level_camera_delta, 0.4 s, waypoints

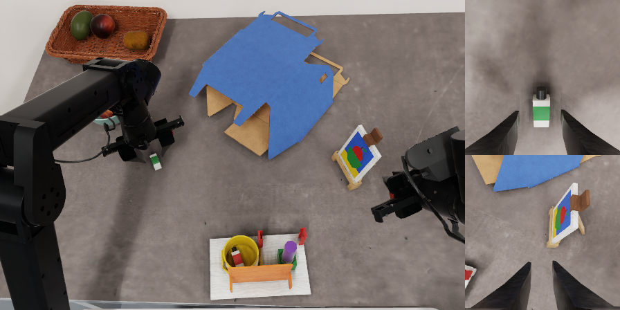R 223 519 248, -25 77 59, 92 0 39, 17. L -213 682 397, 0 100 -1, 92 1 40, 34. Camera 710, -5 87 50, 100 5 0

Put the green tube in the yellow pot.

R500500500500501500501 L500513500500500500497
